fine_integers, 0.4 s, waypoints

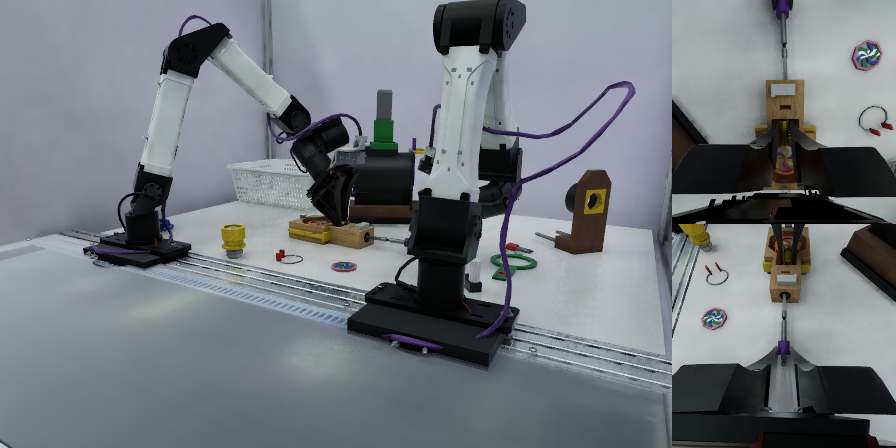R 261 -164 35, 7 93 -36, 100 -8 1, 18. L 280 13 48, -7 -70 -71, -99 12 -1, 16. Camera -598 -497 284, 83 50 -23, 51 -86 0
26109,-16420,3487,-15384,-14397,-10671,1781,28040,1267,4818,16435,-18554,6889,1649

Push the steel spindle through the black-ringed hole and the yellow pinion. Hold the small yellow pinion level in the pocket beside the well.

26578,-15894,3323,-15164,-14446,-10611,0,27892,1390,3247,16308,-18424,7061,0
